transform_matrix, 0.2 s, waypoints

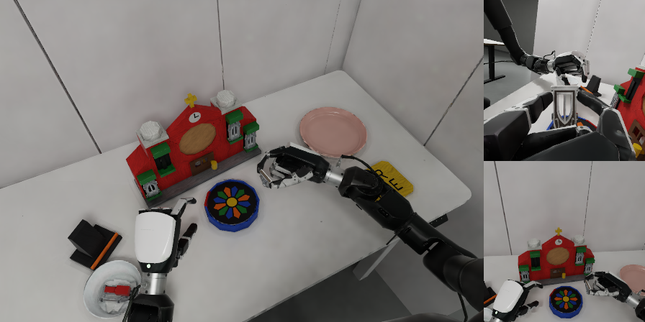R 452 -108 147, -19 98 5, 96 18 20, 31, tips -8 124 177, -7 176 178, -9 118 108, -35 125 113, -59 129 105. L 464 72 107, 44 -69 -58, 56 -29 78, 47, tips 9 115 182, 9 184 180, 12 122 112, 39 125 116, 64 129 106. Camera 92 140 789, 53 -28 -80, -46 -89 0
right matrix: -0.186 0.963 -0.194 0.452 -0.086 0.180 0.980 -0.108 0.979 0.199 0.050 0.147; gripper: 0.031; thumb: -0.008 0.124 0.177; index: -0.007 0.176 0.178; middle: -0.009 0.118 0.108; ring: -0.035 0.125 0.113; little: -0.059 0.129 0.105
left matrix: 0.702 0.558 0.443 0.464 0.666 -0.294 -0.685 0.072 -0.252 0.776 -0.578 0.107; gripper: 0.047; thumb: 0.009 0.115 0.182; index: 0.009 0.184 0.180; middle: 0.012 0.122 0.112; ring: 0.039 0.125 0.116; little: 0.064 0.129 0.106

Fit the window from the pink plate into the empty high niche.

right matrix: -0.176 0.956 -0.235 0.442 -0.210 0.197 0.958 -0.076 0.962 0.218 0.166 0.160; gripper: 0.020; thumb: -0.008 0.123 0.177
left matrix: 0.691 0.597 0.407 0.456 0.630 -0.222 -0.744 0.067 -0.354 0.771 -0.530 0.113; gripper: 0.053; thumb: 0.009 0.116 0.182
